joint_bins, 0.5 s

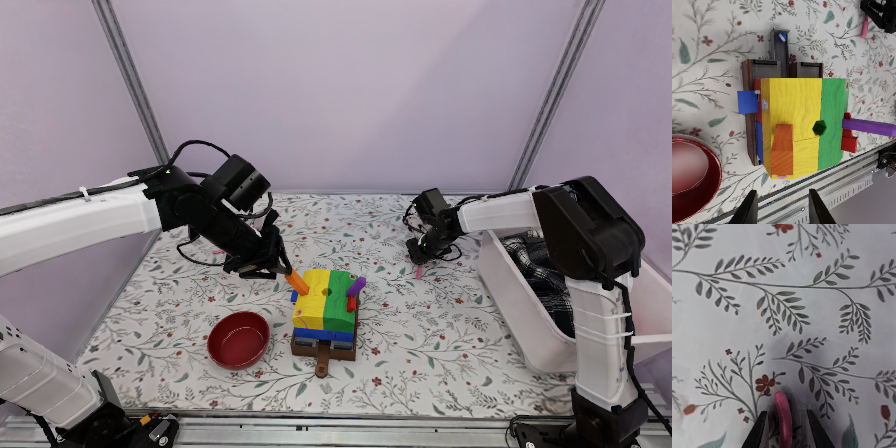R joints 25 122 80 -23 4 3, 442 -201 15, 43 12 -90, 36 -93 5, 26. L joints -44 85 76 -54 13 -46, 227 125 198, 18 -47 -87, -8 -88 46, 34. Camera -172 9 649, 77 2 -64, 2 -100 -1

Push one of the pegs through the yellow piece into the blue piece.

128 127 127 128 127 127 0 128 128 128 128 128 128 92
